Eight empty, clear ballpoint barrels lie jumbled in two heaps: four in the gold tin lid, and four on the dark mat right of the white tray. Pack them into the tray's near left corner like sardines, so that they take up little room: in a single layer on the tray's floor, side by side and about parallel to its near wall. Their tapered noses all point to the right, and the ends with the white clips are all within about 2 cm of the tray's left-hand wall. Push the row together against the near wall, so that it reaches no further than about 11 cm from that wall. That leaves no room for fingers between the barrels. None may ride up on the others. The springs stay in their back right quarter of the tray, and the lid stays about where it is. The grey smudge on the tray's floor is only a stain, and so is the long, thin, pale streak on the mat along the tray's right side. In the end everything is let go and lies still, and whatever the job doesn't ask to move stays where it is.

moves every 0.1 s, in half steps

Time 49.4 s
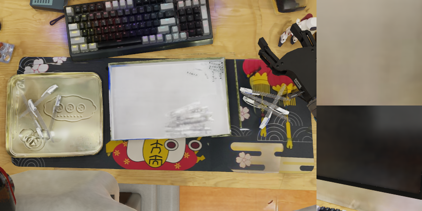C584 R553632299464530589592498538062e535617206 L397631324519526595598499480062e344604208

R502502494496500498500 L502508500494500502500
R505504488492500497500 L506516500488500501500
R510510475482500493500 L514526497478502505496
R514514465475500488500 L516538495468502506500
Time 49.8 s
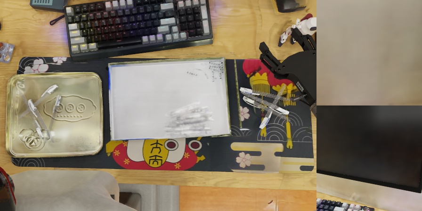C584 R554632297465535587592499538062e536616205 L398634323519535592598498481061e342601213

R519516457471500486492 L519540489463502508493
R521518453469500486492 L519538483463502510495
R521518451467500486491 L522534475461502510493
R521516453467500486495 L520530471461502508495
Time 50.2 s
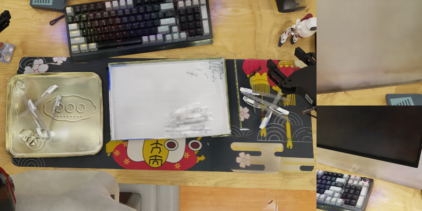C584 R558636287469559575592499538053e543611201 L402644319516563576598498481052e340592236

R521516453467498486494 L520526461463502508494
R521516451469498484495 L519524451461502508500
R521516451469500484493 L522520441461502508494
R521516451467500486495 L518516439461502510495
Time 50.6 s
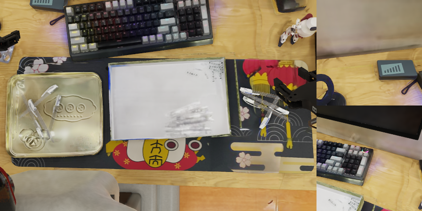C584 R561639279475575562592499539047e549606199 L405649309514580559598497481047e343586249

R521514455469500486494 L516512433463502508493
R521512457471500486495 L519508429466502506495
R514508473481498491500 L511506451476500504500
R514506475483498491495e523468491 L511502451478500505500
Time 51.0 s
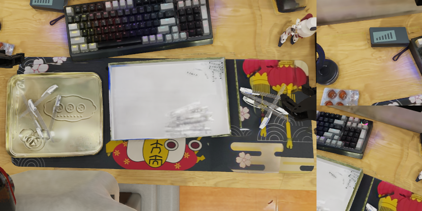C584 R564642270482588544592499540040e554600199 L408651295510593536598497481040e349581258

R514508471479500491500e525462490 L512502437474500506500
R516506469481500491500 L514502439476502504500
R514506471481500491500 L514498439478502503492
R514510469479500491500 L512496431476500504492
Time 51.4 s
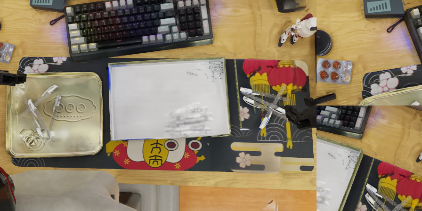C584 R567644264487594531592500539038e558594199 L411651282507598520598497482036e354579263

R514508471479500491500e520464499 L513496427474502504495
R514506471479500491492e522460497 L513494427474502504500
R516504471481498491492 L513494427476500504500
R514506471481500491495 L513492427478502505500
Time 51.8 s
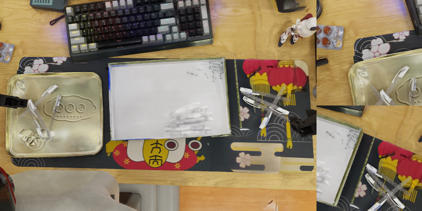C584 R569645258492598519592500540031e561588199 L413650269504600504598497482033e359578267

R509504483486500493500 L509494450486502503500
R507502486490498495500e512472499 L507494458488502501493
R509504485488500495500e512468497 L507494454486502501494
R511502483488500495500 L507494454486502503500
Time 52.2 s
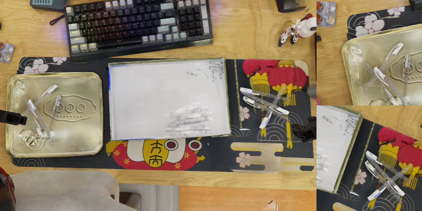C584 R571647254496600508592500540031e564584200 L414649258502600492598497482028e362579269

R507502488492500496500 L506496462490500503500
R505502490494500496500 L504496470492500501500
R504502492494500498500e508480501 L502496476494502502500
R504500494494500498495e508476499 L501498482496502502500
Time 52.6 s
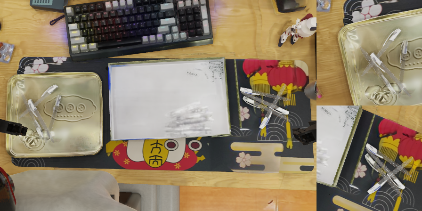C584 R571647252498600503592500540030e565582201 L415648252501599487598497482028e365579270

R504498494496500498495 L503498482496502500500
R502500494 L501498482496500500500
R502502494496500498500 L501498484496500502500
R502502494 L503498484494500502500
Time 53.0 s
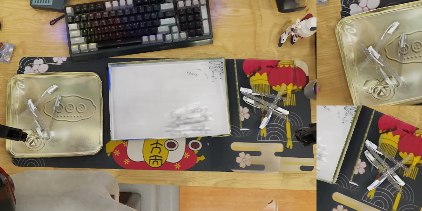C584 R572648251499600501592500540026e565580201 L415648249500599484598497482028e366580270

R502500496 L503498488
Re504486498 L500498494
Re504486500
hold
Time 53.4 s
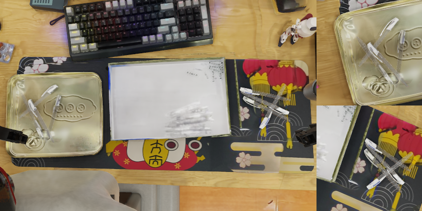C584 R572648251500600501592500540026e565578200 L416648248500598483598497482028e366580270

hold
hold
R500504504498494500500 L500502500
R499508510498488500500 L500504500500496500500
R497516522500476500500 L502508502500490500500
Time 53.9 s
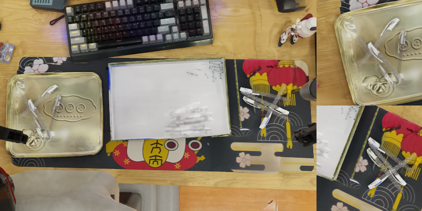C584 R572649251500600499589500546026e566579202 L416648248500598483599497484028e366580270

R496522530500466500500 L502512502500486500500
R494526534500462502500 L504516504500482500500
R494526536500462502500 L506520504500478500500
R494528534500462500500 L506522504500476500500
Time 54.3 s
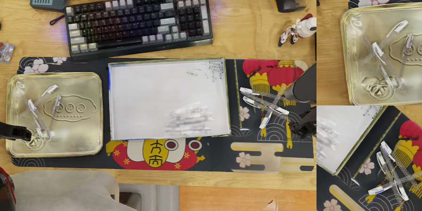C584 R571654257499600498573502568026e566580207 L416651249502599483600498497028e365582269

R494528536500460500500 L506520504500476500500
R494528536500460502500 L506520504498476500500
R494526536500460502500 L506522504498476500500
R494526534500460502500 L506522504498476500500
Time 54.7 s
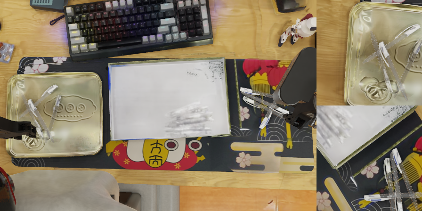C584 R570660263498600497550503587026e566582214 L417655250505598483599498514028e363585267

R494526536500462502500 L506520504498476500500
R494526536502464500500 L504520504498476502495
R492524532502466500500 L504520504500478502495
R495516520500478502500 L504514502500486500500
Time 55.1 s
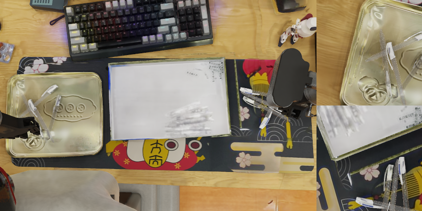C584 R569665268498600497528503596026e565584219 L418659251506598484596499529024e362588265

R497508514500488502500 L504514502498486500500
R499506512500490500500 L504518504498480500500
R497506508500492500500 L504512502500486500500
R500502506502460500500 L502510500498488500500
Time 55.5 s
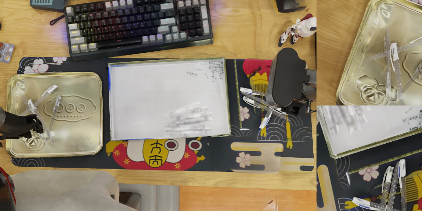C584 R568666270498600496515504599026e565584221 L419661252508598484592499539023e361590263

R500500504502430502500 L504514502498486500500
R500498502502432502500 L502514504498484500500
R502498502502420502500 L504512502500486500500
R502500502502398504500 L502514502500484500500
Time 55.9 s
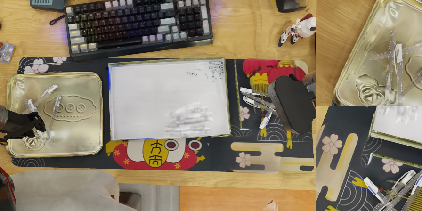C584 R568667270498600496456502590026e565582221 L419664253509598484587500549023e360592262

R502500502502392504500 L504512502498490500500
R502498504504394504500 L502508500498494500500
R500496504504440502500
R502498502502488500500
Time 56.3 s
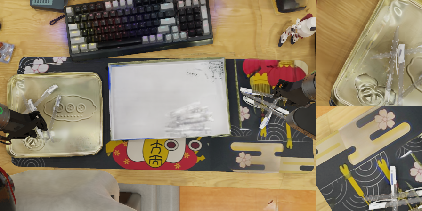C584 R568666270498600497415500552026e566580221 L420665253510598484585500552023e360593261

hold
hold
hold
R491508481 L500514506502500502500
R480516465 L497528510504500502500
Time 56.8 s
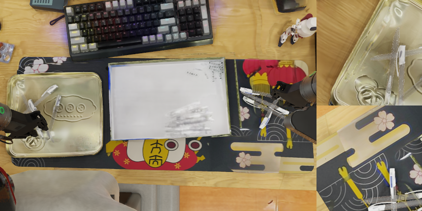C584 R567667268498600497415499552026e566580218 L419667253509598485585500552023e361594260

R475530448500500498500 L499534508504500502495
R473538446 L500536502502500502495
R480528461502500498500 L502524500
R493528484 L502518500
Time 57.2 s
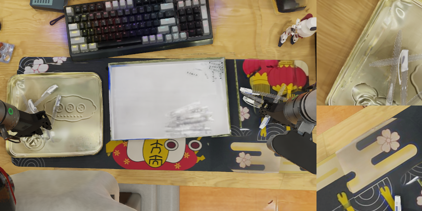C584 R562673260499600498415500552026e565583210 L419672254508599486585500552019e361596259

R500534496 L502518500
R498528498 L502516498
R498518498 L502514498
R500510500 L500510500
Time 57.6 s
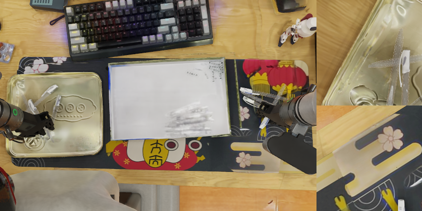C584 R562678260499600499415500552026e564586209 L420676254508599486585500552019e361598258

R500506500 L500508500
R502504500500500500473 L500504500
R500504500500500500473 L500502500
R500504500500500500484 L500502500500500500481
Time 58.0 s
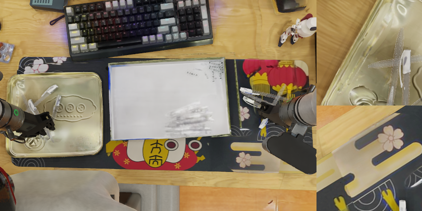C584 R562678260499600499415500553008e564586209 L420676253508599486585500552019e361598257

R500502500500498500492 L500504500500500500481
R500502500500498500492 L498504500500500500491
R500502500498500500492 L498502500500500500493
R500488500 L498502500500500500493
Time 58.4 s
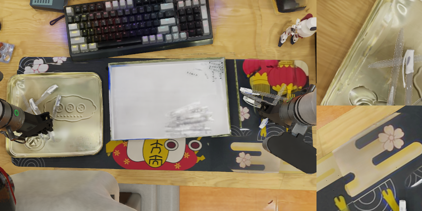C584 R562678260499600498415500552008e564585209 L420677253508599486585500552007e361598257

R500472500 L498502500500500500493
R498446502502500498492 L500488500
R496432502504502498492 L500476500
R500452498 L498480502
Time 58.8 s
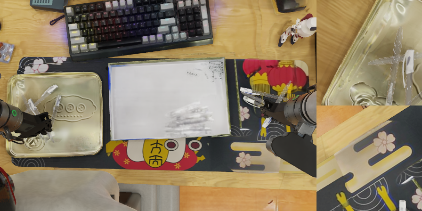C584 R561668260499600500415499553008e566581208 L420674253509599486585500552007e361597258

R490478497500504498492 L498464502502498500493
R472490498500510498492 L500442502502496502493
R466494502500510500492 L502458504502492502493
R464498504500510500492 L504482504502486502493
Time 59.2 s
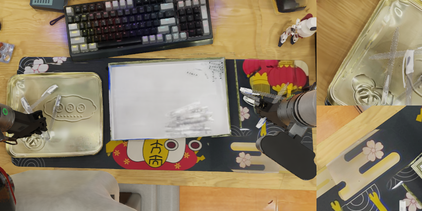C584 R556666260500600500420500560008e566581208 L421666253509599487582500557007e362595261

R464498506500512500492 L506494502500482500493
R462500506500512500492 L510498503500484500493
R464500504500510500492 L510500503500482500493
R462500504500510500492 L510500503500482500493
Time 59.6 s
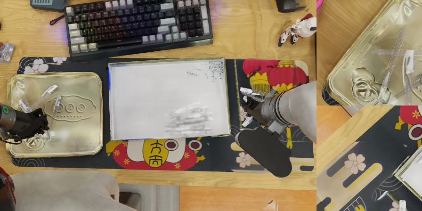C584 R548666260500600499426500567008e565583211 L422666254510599488574500567007e363596260

R464500506500512498492e491524515 L510500503502482500493
R466500506502510500492e491524515 L510500501502484500493
R476500504 L506500500500490500493
R482498503500504500492 L504500500500492500493
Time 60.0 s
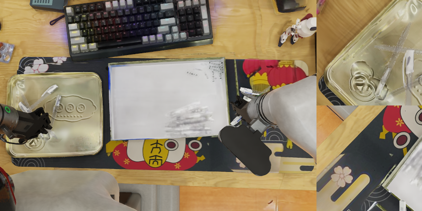C584 R543666261499600500431500572008e564587213 L424666254511599490567500574007e364597260

R484498505500506498492 L504500502500492500493
R482500505 L504500502500492500493
R484500503500504500492 L504500502500492500493
R488498503
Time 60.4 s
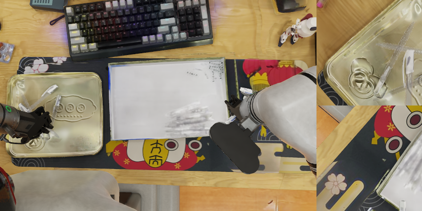C584 R539666261500600500434500575008e563588215 L425666254512599491563500578007e365598260

R488498503500502500492 L502500500500494500493
R486500503500504500492 L504500500500492500493
R490500503 L502498500
R496500504 L500498502
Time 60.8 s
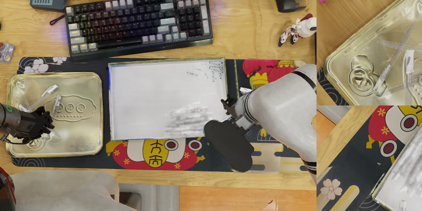C584 R537666261499600499436500577008e563589216 L425666254512599491560500580007e365598260

R500498502
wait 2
R482500501502506498492
R462500498500512500492
R440500496500514502492
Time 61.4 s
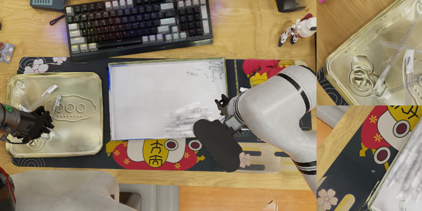C584 R534666261500600500440500580008e562591217 L425666254512599491560500580008e365598260

R432500500500520500492
R424500499500520500492
R424500501502520500492
R424500499502520500492
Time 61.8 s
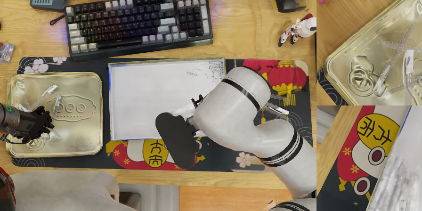C584 R520666260500600500454500589008e556598226 L425666254512599491560500580008e365598260

R424500499500518500492
R450500501500510502492e481504541
R448500501502510502492e483498543
R442498498502518498492
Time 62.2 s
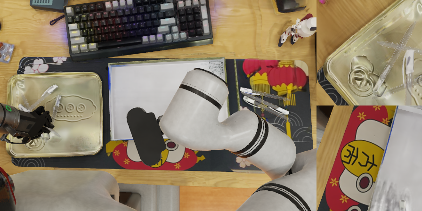C584 R506667259500600500468501595008e549602236 L425666254512599491560500580008e365598260

R424498499502518500492
R450498501500510502492
R448500499500512502492e473492546
R438500496500520500492e460490558
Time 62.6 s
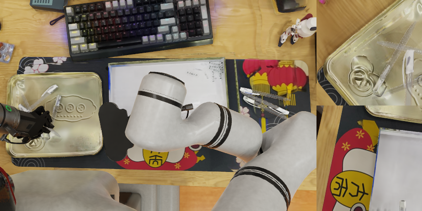C584 R497667259500600500480500598008e541605244 L425666254512599491560500580008e365598260

R424498499502518500492
R452498501500510500492
R450500499500506500492e462492536
R440502496500512500492e449488543
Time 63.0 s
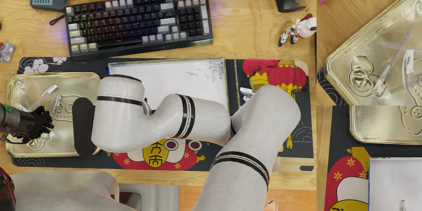C584 R485667259501600500491500600008e531605253 L425666254512599491560500580008e365598260

R438500496500508502492
R454520495
R462542496500502500492e479502509
R474550496e496500502
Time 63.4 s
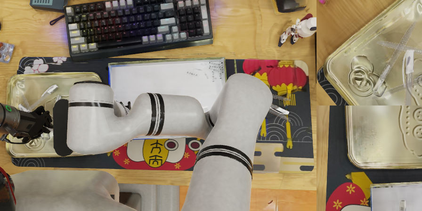C584 R474672257500600499496501600008e524605256 L425666254512599491560500580008e365598260

R488550501
R500536502
R500520498
R500508500
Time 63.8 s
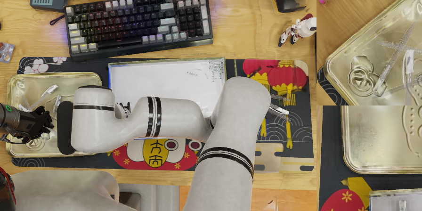C584 R474678257500600500496500600008e524606255 L425666254512599491560500580008e365598260

R500504500
R500500500500500500514
R500500500500500500510
R500498500500500500508
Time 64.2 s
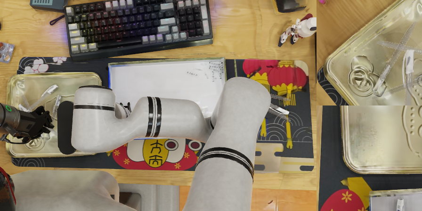C584 R474679258500600500496500600017e524606255 L425666254512599491560500580008e365598260

hold
R500486500
R498474500
R510454501
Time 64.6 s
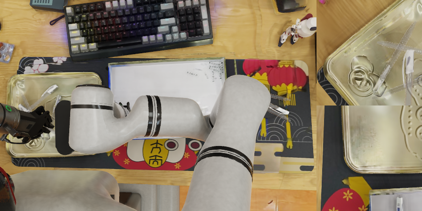C584 R474675257500600500496500600017e525605256 L425666254512599491560500580008e365598260

R524438504500502500500
R552458509502504498500
R567484512502504498500e573466493
R575498511498508498500e581464481
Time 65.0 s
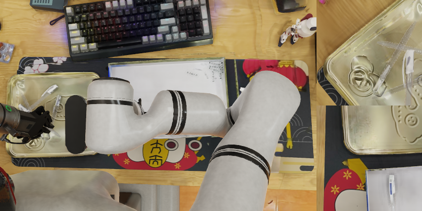C584 R483668259500600500498500600017e533600256 L425666254512599491560500580008e365598260

R575500513500508500500
R577500511500508500500
R580500509498508500500
R550500505500506500500
